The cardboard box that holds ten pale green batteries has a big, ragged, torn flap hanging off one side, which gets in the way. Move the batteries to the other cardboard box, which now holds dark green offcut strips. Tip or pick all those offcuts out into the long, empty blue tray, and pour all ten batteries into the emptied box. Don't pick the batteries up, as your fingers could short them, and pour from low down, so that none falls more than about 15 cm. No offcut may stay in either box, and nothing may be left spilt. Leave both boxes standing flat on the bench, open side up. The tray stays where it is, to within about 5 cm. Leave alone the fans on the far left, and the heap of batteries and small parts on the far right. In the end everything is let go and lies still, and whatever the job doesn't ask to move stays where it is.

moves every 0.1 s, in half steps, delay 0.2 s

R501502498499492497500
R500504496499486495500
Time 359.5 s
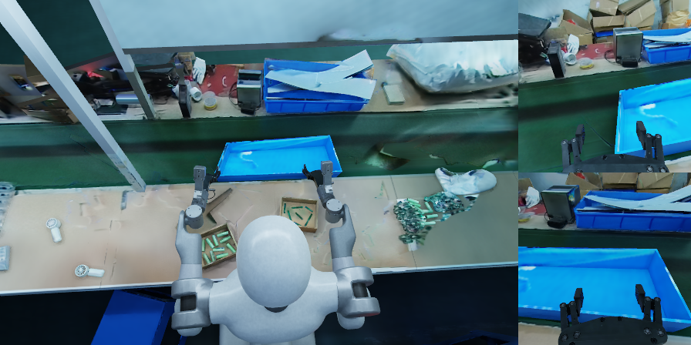C561 R561800424483529594598497519071e581792282 L447797419508525596600501492071e441794277

R506504494496480491492
R505506491496476491492
R511504485495472488491
R509508480495466485495
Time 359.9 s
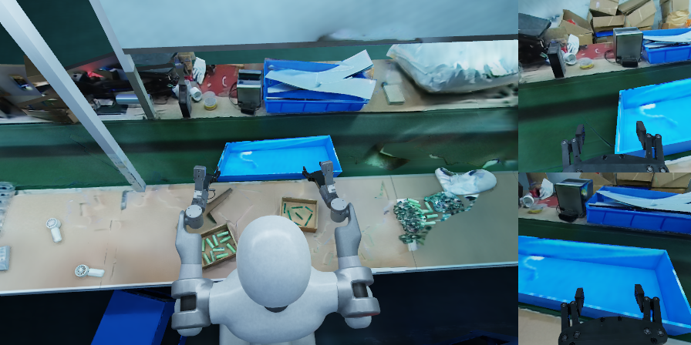C561 R560801423473531591595493531067e588791283 L447797419508525596600501492071e441794277

R511506476496464484494
R510506474495466485495
R508506470492466486493
R510508467492464486495
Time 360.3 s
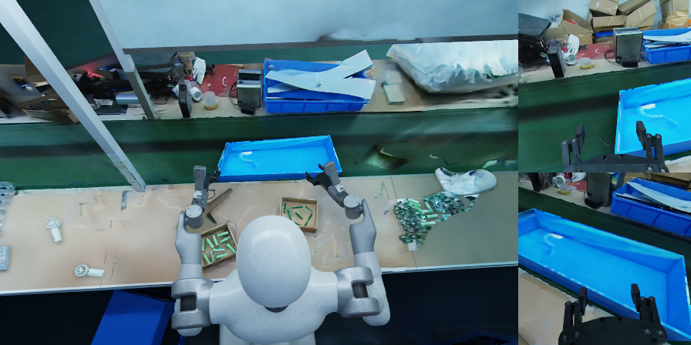C561 R561802419456537582585487551060e600786285 L447797419508525596600501492071e441794277

R511506465493464484494
R510508462493466484495
R507508460492464486493
R508510458490464485495
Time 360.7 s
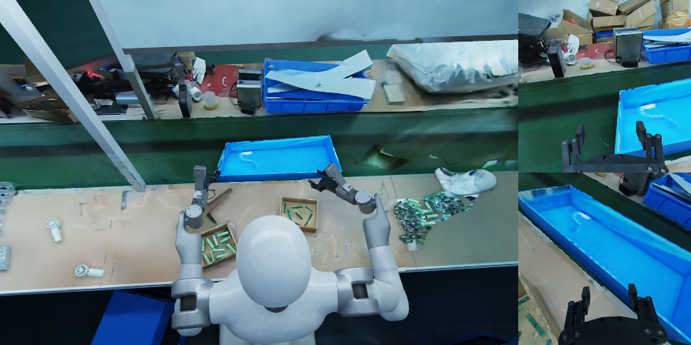C561 R562804410439548563564483575052e612777288 L447797419508525596600501492071e441794277

R509510457492466486494
R508510454492466486495
R509512457490468485493
R508510466493472489495
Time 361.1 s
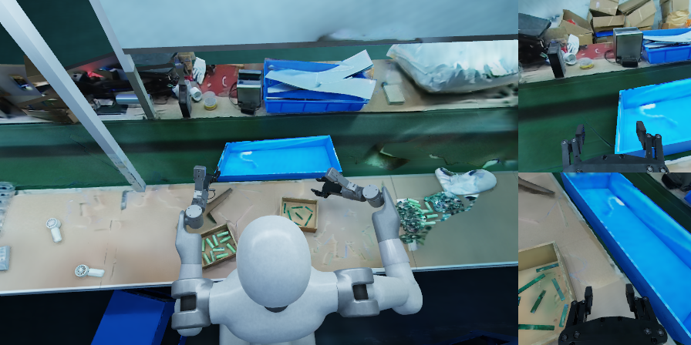C561 R562806400430558542540483590045e619769293 L447797419508525596600501492071e441794277

R504508472495478493500e523464520
R502504488496490495500e523466513
R506504490497492494500
R502506485497490494500
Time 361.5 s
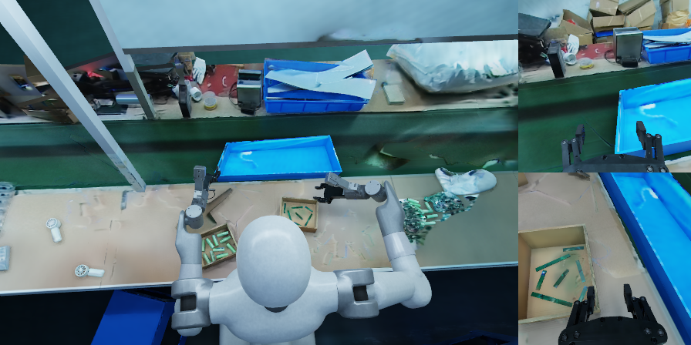C561 R563808393428564526522486596039e623763296 L447797419508525596600501492071e441794277

R502506485498488496500
R502504488498490496500e514472512
R502504488498492496500e518466513
R505506487497490494500
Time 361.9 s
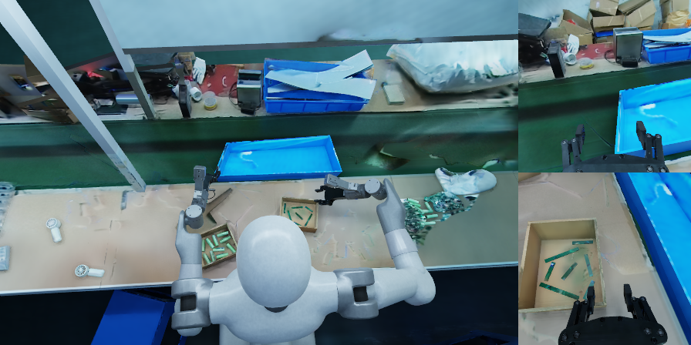C561 R563809390428567519515488598039e625760298 L447797419508525596600501492071e441794277

R502506488498490496500
R502500497
Re505488503
Re505488503
